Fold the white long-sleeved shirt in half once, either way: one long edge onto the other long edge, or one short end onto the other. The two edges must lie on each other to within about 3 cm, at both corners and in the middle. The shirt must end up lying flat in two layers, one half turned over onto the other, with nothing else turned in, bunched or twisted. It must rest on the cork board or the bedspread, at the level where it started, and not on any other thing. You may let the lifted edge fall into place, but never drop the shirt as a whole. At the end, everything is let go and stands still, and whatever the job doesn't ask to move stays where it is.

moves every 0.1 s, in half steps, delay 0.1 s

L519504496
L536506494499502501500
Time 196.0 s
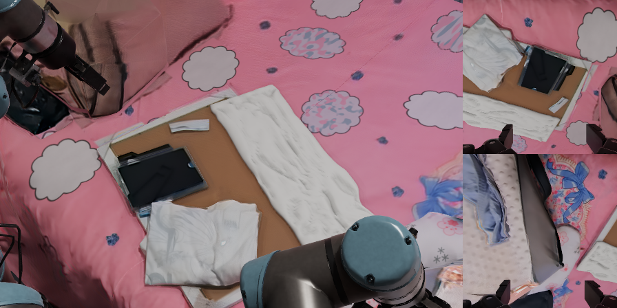C548 R565699360532588536425501566087 L428703482533589533426502567087

L573514487499506501500
L603520481498508504500
L644528472497510506500
L674536466497512506500
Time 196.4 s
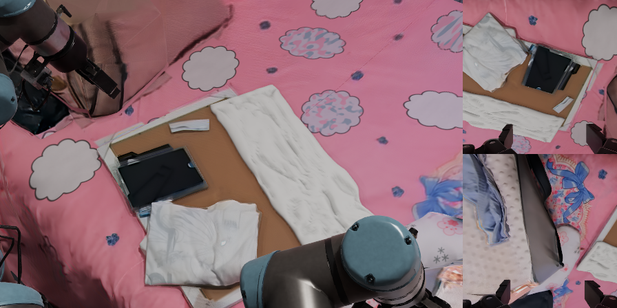C548 R565699360532588536425501566087 L435704481532589532427502569087

L697546461496514507500
L709552457496514507500
L717558456496516507500
L718564455496516507500
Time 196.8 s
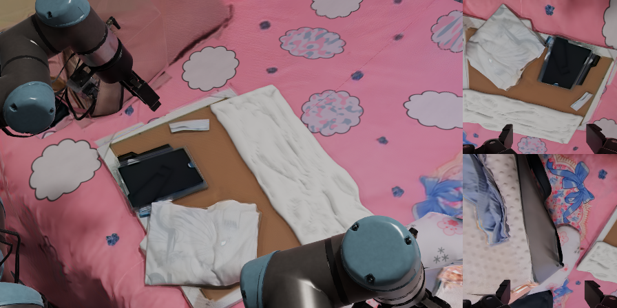C548 R565699360532588536425501566087 L457710477531590529431501573087

L719570454496516507500
L718574455494516508500
L718580455494516508500
L717584456494516508500
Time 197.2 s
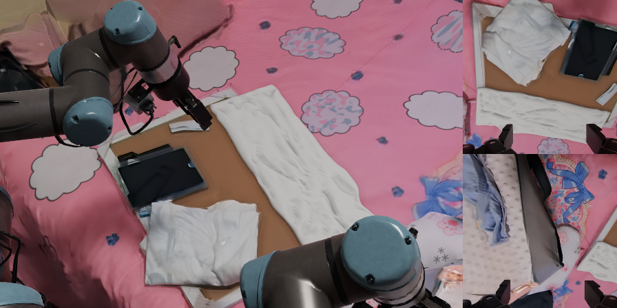C548 R565699360532588536425501566087 L483718472530592525436500577087

L714590456496516507500
L711596456496516507500
L709602457496516507500
L707606457496516507500
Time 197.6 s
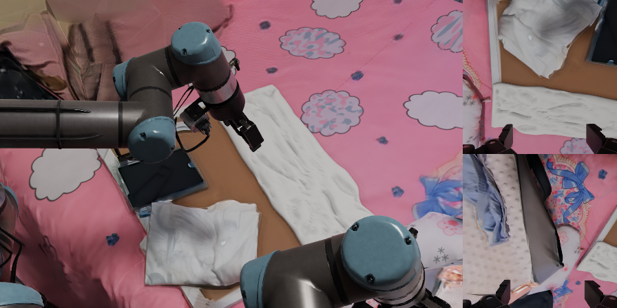C548 R565699360532588536425501566087 L509728467529594521441500581087

L704612457494516508500
L701618457494516508500
L697626458494516508500
L692632460495516510500
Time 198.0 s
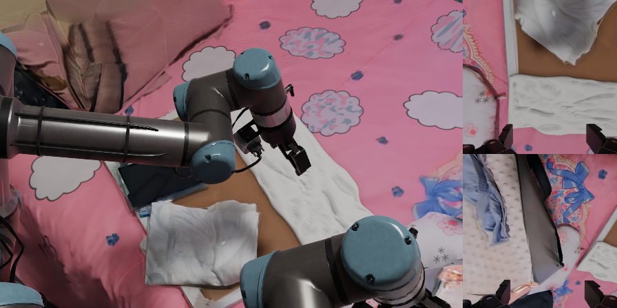C548 R565699360532588536425501566087 L533741462527595517447500585087

L682640464496516507500
L674646463496516507500
L650640470497512506500
L628632473497510506500
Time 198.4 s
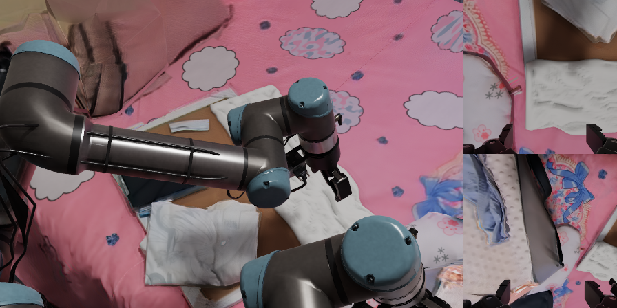C548 R565699360532588536425501566087 L556757457524596513453500588087

L596608479498506504500
L571586485
L546558490
L529536492
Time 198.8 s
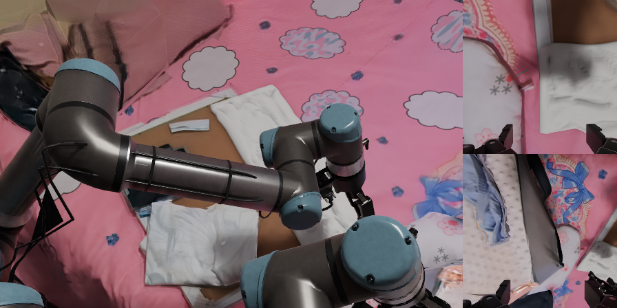C548 R565699360532588536425501566087 L568771455523597512455500589087

L516520496
L509510497
L504506499
hold
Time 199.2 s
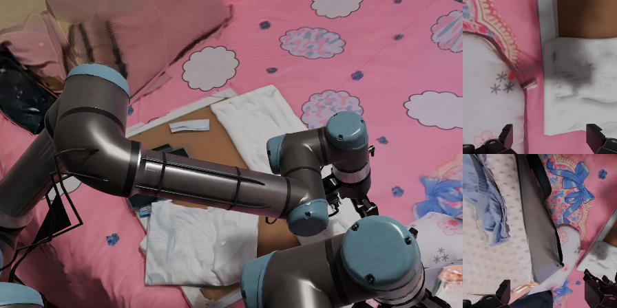C548 R565699360532588536425501566087 L571774454523597512456500590087

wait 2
L497496500
L497496500
L497496500
L497496500
L497496500
hold
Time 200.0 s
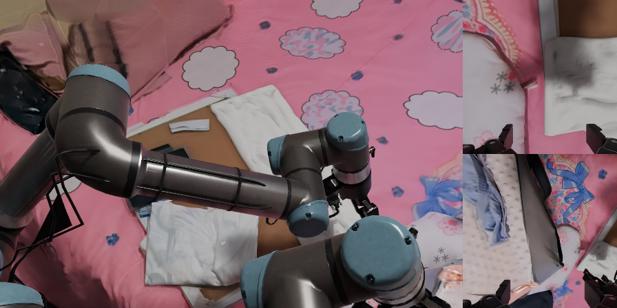C548 R565699360532588536425501566087 L571774454523597512456500590087

hold
hold
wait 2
L500518500500500500482
L500536500500500500482
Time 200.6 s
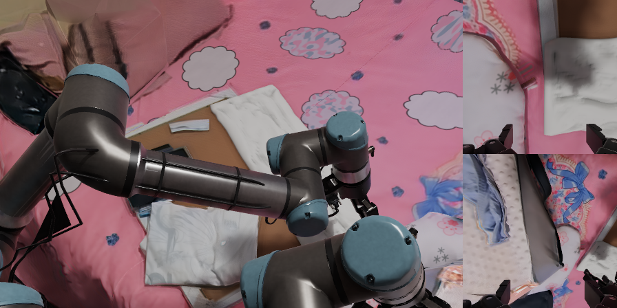C548 R565699360532588536425501566087 L571774454523597512456500590087

L499570501500502500460
L497602500500502500460
L497618500500502500460
L497622500500502500460
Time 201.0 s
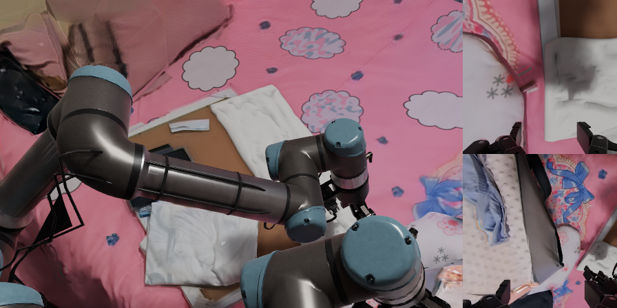C548 R565699360532588536425501566087 L571780454523597512456500590062

L497608500500502500468
L499594501500502500477
L499578501500500500488
L499564501500500500494
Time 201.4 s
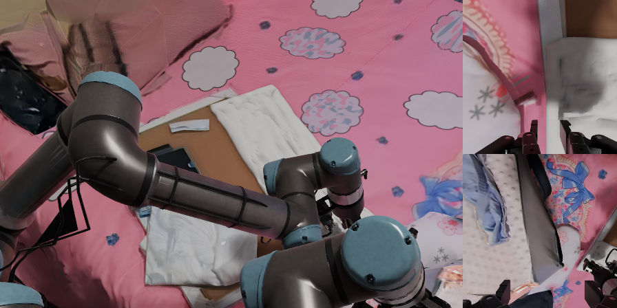C548 R565699360532588536425501566087 L570793454524597511457500590027

L499546501
L499532501
L499522501499500501476
L499516501499500501476
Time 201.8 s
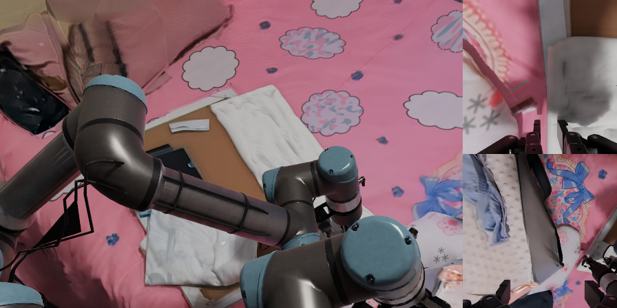C548 R565699360532588536425501566087 L571798454524596511457500590024

L499512501500500503476
L499510501
L499508499500500503489
L499506499501500501490
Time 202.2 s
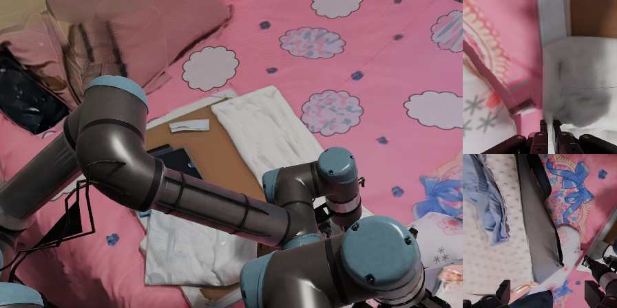C548 R565699360532588536425501566087 L571799454524596511456500590009

L499506499500500500491
L499506499500500500491
L497506500
L497504500
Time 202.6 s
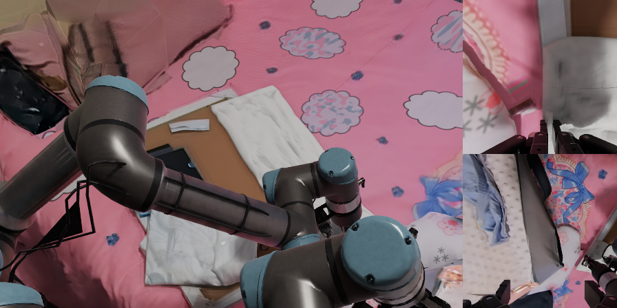C548 R565699360532588536425501566087 L571799454524596512456500590009

L497504500
L497504500
L497504500
L497504500
L499504499
L499504499
L497504500
L497504500
L497504500
L497504500
L497504500
L497504500
L499504499
L497504500
L499504499
L497486500
L496470501
L494444505
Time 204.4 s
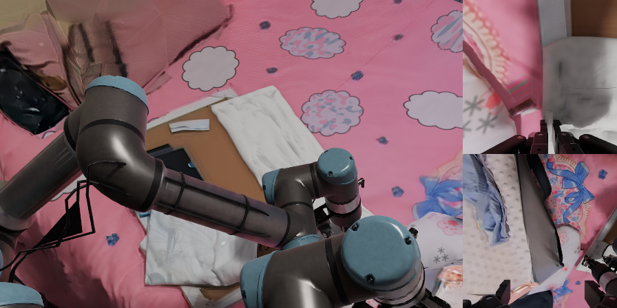C548 R565699360532588536425501566087 L571799454524596512456500590009

L493420510
L491392522
L486374535
L478366553
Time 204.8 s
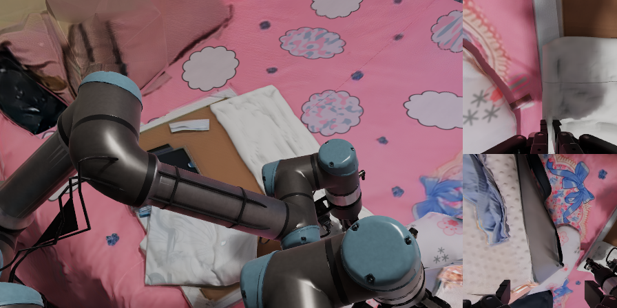C548 R565699360532588536425501566087 L569792455523597511456500590009

L471362566499500499491
L463360584496500498491
L457360595
L451358606494500497491
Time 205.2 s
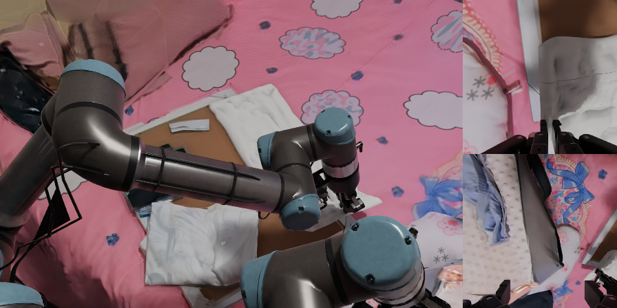C548 R565699360532588536425501566087 L566777463523597511456500590009

L448356611493500496491
L445354617493500496491
L442352620493500496491
L441354624493500496491
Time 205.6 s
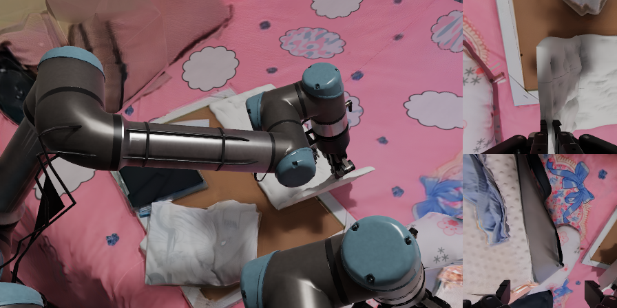C548 R565699360532588536425501566087 L560761476524597508456503590009

L438354627493500496491
L436360631493500496491
L435364635493500496491
L430376642493500496491
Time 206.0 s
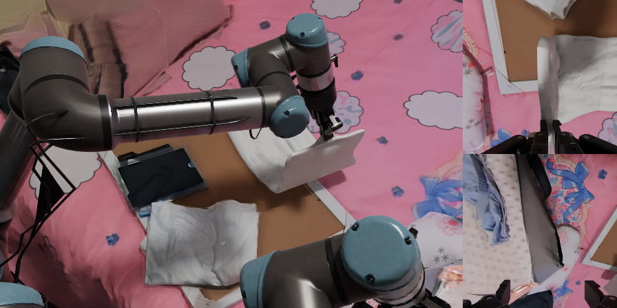C548 R565699360532588536425501566087 L553744491525597505456507590009

L427384648493500496491
L423402654494500497491
L420422660494500497491
L418442667494500497491
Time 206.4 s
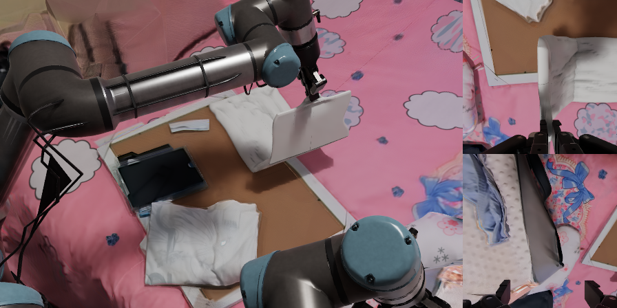C548 R565699360532588536425501566087 L545730509527596503457510590009

L416458671493500496491
L415484673493500496491
L415504673493500496491
L415528670493500496491
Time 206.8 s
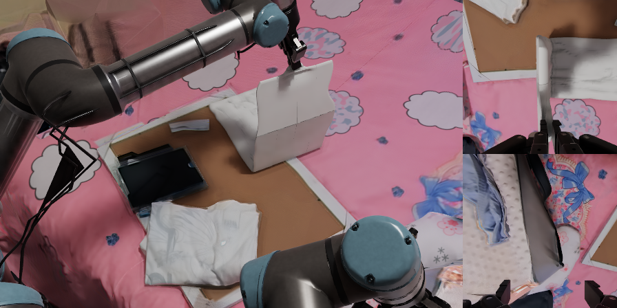C548 R565699360532588536425501566087 L535725529528596500457513589009

L417546668494500497491
L420566663494500497491
L421580659494500497491
L426596652493500496491
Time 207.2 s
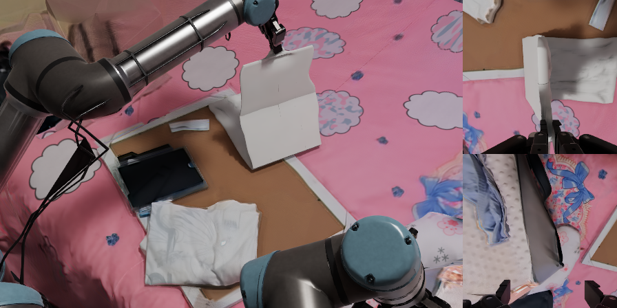C548 R565699360532588536425501566087 L525730549530595498457516589009

L429608643493500496491
L435622632493500496491
L438630624494500497491
L445636611
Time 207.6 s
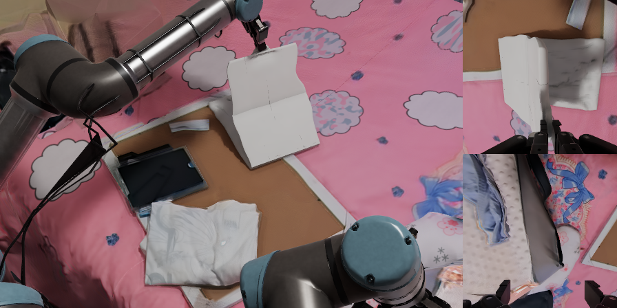C548 R565699360532588536425501566087 L517743567531595495457519588009

L451640600
L457640586
L464640575
L468638563
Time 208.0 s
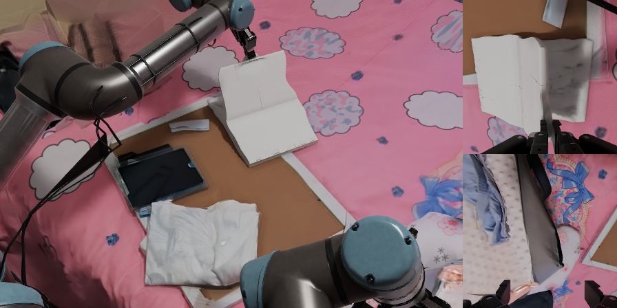C548 R565699360532588536425501566087 L511760579532595494457520588009

L473638553
L479630542
L483622532
L488606522
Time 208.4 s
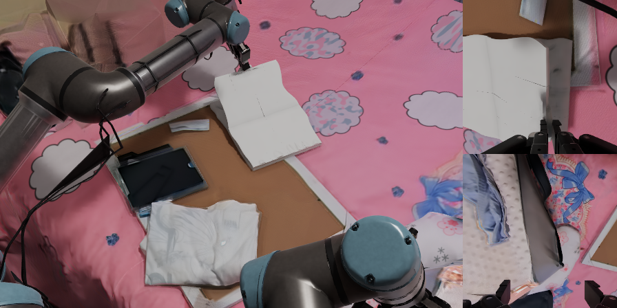C548 R565699360532588536425501566087 L507776586532595494457520588009

L491594517
L494580511
L496570507
L496558504
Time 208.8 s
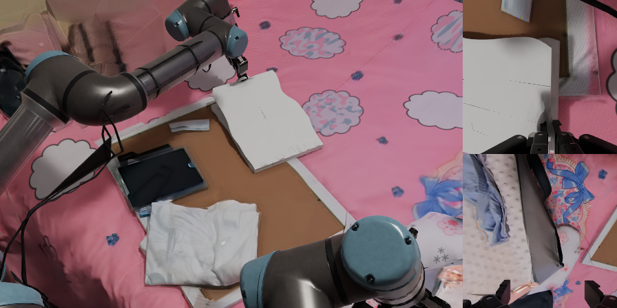C548 R565699360532588536425501566087 L506788588532595494457520588009

L497550503
L499536501
L499524501
L499514501
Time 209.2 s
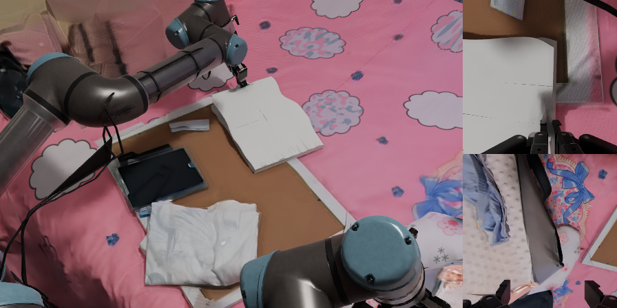C548 R565699360532588536425501566087 L506794588532595494457520588009

L499508501
L499504501
hold
hold
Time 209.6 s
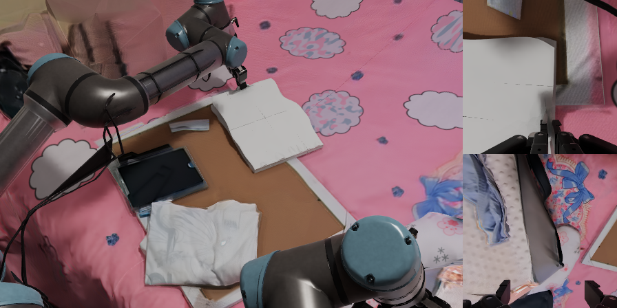C548 R565699360532588536425501566087 L506795588532595494457520588009

hold
hold
L500496500
L500496500
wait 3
L500498500500500500515
L500498500500500500515
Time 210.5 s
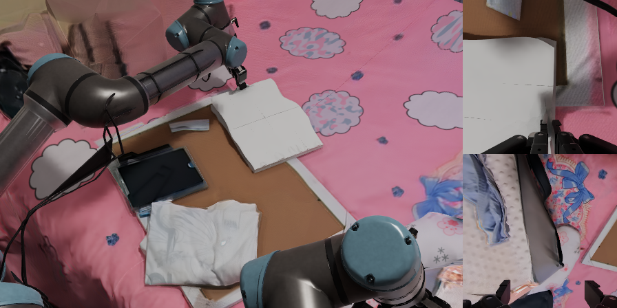C548 R565699360532588536425501566087 L506795588532595493457521588009

L500498500500500500515
L500498500500500500515
L500498500500500500507
hold
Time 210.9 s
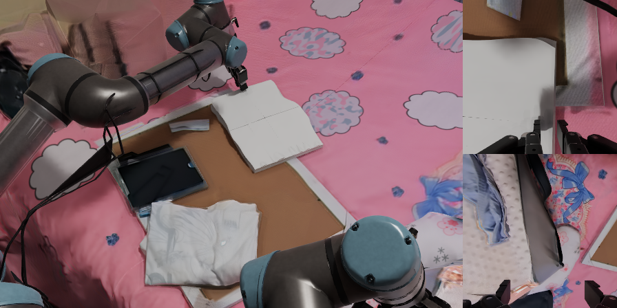C548 R565699360532588536425501566087 L506795588532595493457521588024

hold
hold
hold
hold
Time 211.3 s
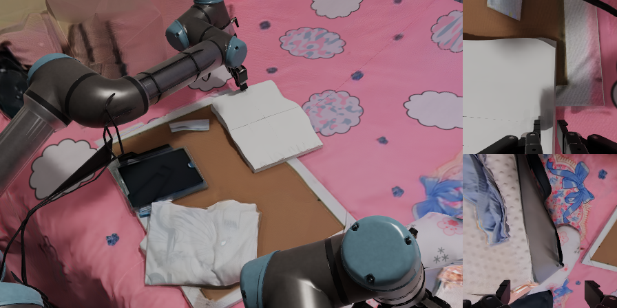C548 R565699360532588536425501566087 L506795588532595493457521588024

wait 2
L501484499
L501470499
L503438497500500500515
L503412494500500500515
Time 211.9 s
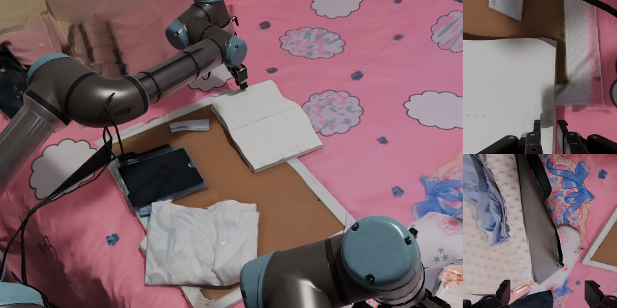C548 R565699360532588536425501566087 L506793588532595493457521588024

L506382489500500500538
L509358480500500500538
L517346468500500500540
L521342455500500500540
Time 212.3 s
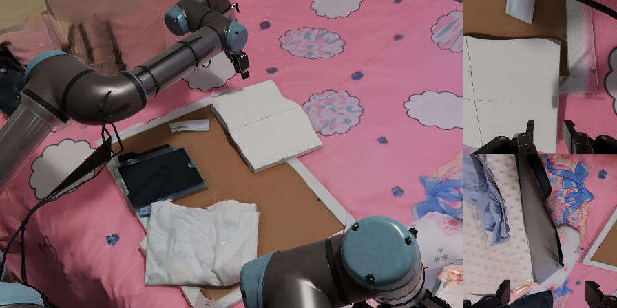C548 R565699360532588536425501566087 L506780587532595493457521588045

L524356447500500500535
L527372441500500500525
L526402449500500500514
L521426455500502500509
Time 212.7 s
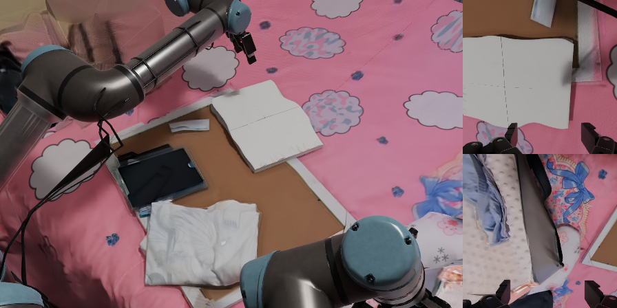C548 R565699360532588536425501566087 L509763582532594493457521588082

L515452469
L509472480
L505486490
L503494494
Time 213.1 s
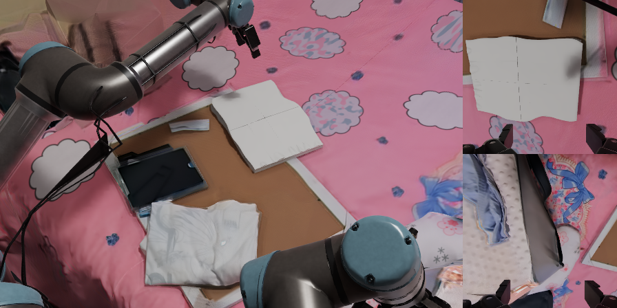C548 R565699360532588536425501566087 L511755578532594493458521588087

L503498497
hold
hold
hold
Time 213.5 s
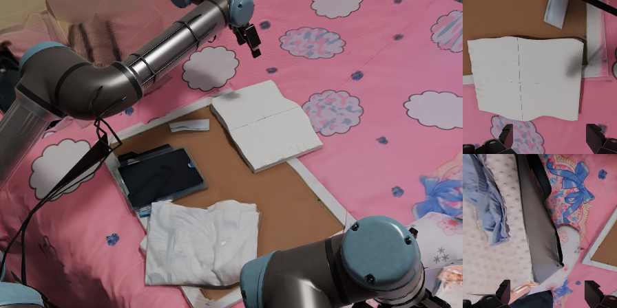C548 R565699360532588536425501566087 L511755577532594493458521588087

hold
hold
hold
hold
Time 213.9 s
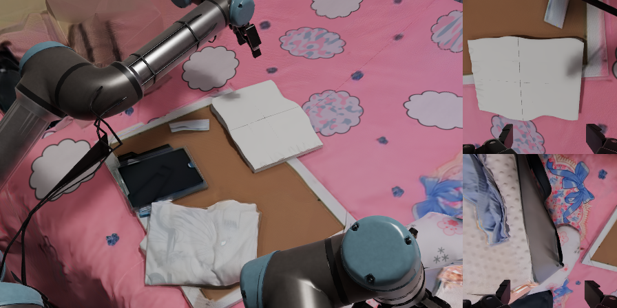C548 R565699360532588536425501566087 L511755577532594493458521588087

hold
hold
hold
hold
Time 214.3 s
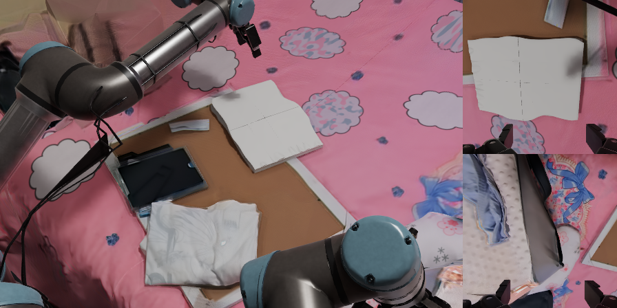C548 R565699360532588536425501566087 L511755577532594493458521588087

hold
hold
hold
hold
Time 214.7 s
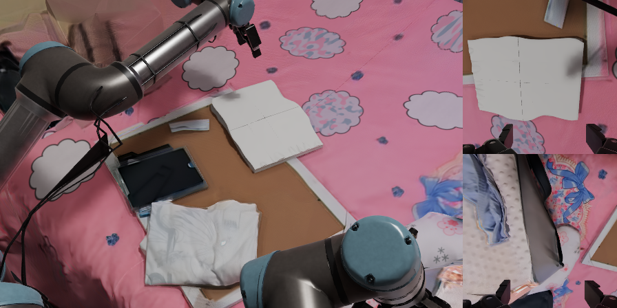C548 R565699360532588536425501566087 L511755577532594493458521588087

done
